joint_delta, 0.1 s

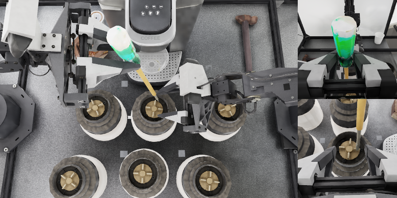R joints 0 -10 41 -1 5 0, 0 -20 181, -1 81 -59, 100 0 -1, 50. L joints 2 -26 23 -2 15 1, 10 30 427, 3 -98 -19, -100 -3 -1, 23. Camera -163 -2 805, 27 2 -96, 0 -100 -2

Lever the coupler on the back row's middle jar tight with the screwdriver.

R500500500501500500501 L506499500495493509477
